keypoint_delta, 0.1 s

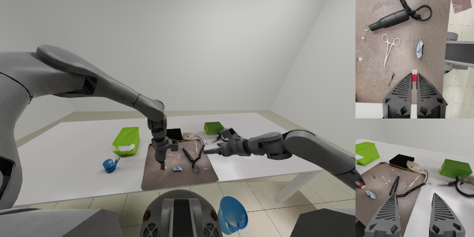R 225 496 467, -36 71 61, 86 0 51, 118. L -89 579 391, 0 100 0, 14 0 -99, 15. Base. Camera 609, 0 50 87, 100 0 0

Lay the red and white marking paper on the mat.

R500500500 L499504500500501504501501495 B500500500
